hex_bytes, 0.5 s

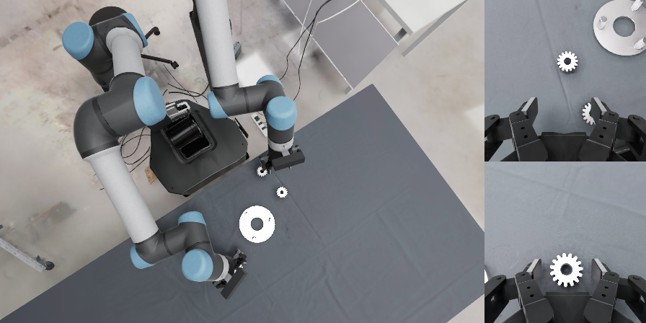R -18 891 -244, 36 89 -28, -61 0 -79, 62. L 134 812 119, 12 92 -37, -96 1 -29, 65. Camera 926, 0 99 17, 100 0 0

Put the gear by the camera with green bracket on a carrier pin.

8017FF80180981C8163B4A2385CB3381C88A76A3C4
